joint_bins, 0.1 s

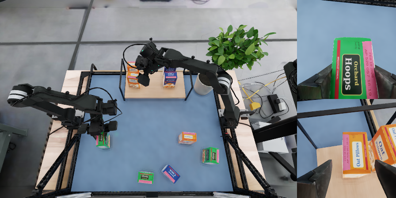R joints -27 127 119 -43 -9 -14, 234 69 203, 14 65 -75, 98 -18 3, 52. L joints 2 76 39 -51 44 84, -114 264 109, -70 -6 -71, -11 99 3, 39. Camera -253 14 920, 41 0 -91, 0 -100 0

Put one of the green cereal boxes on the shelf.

133 116 115 123 136 133 167 139 129 136 125 128 125 84
